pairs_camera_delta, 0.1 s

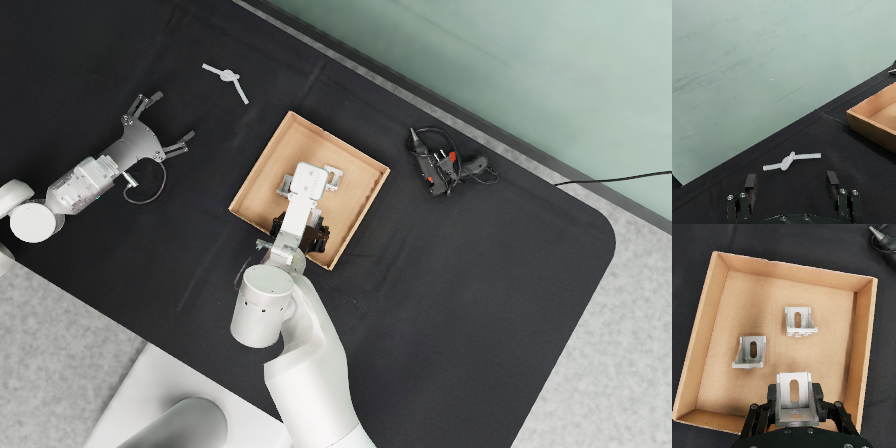R -48 -5 821, 16 -41 90, 95 33 -2, 35. L -268 -172 822, 74 -65 18, 59 75 30, 70. Camera 889, 0 -7 -100

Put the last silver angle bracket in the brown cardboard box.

R: position x=-2 y=-3 z=+21 rotation rx=-0.2 ry=+0.2 rz=+0.0 grip=-35
